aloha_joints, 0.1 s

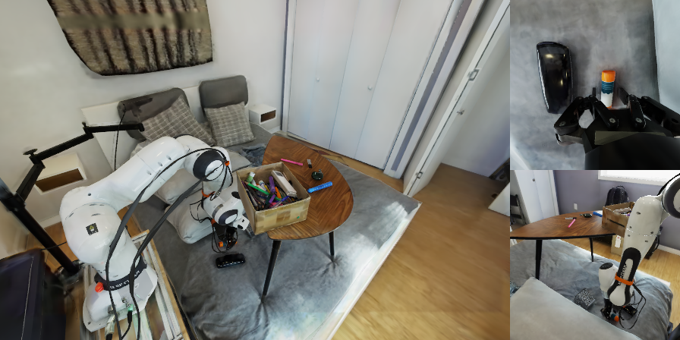R joints 9 67 7 -111 2 165 22, 426 146 -449, -24 5 -97, 17 99 1, 52. Camera 135 -536 575, 47 66 -58, 81 -58 0
[0.164, 1.161, 0.119, -1.942, 0.043, 2.872, 0.384, 0.61]

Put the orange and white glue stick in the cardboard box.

[0.180, 1.164, 0.107, -1.946, 0.039, 2.903, 0.388, 0.62]
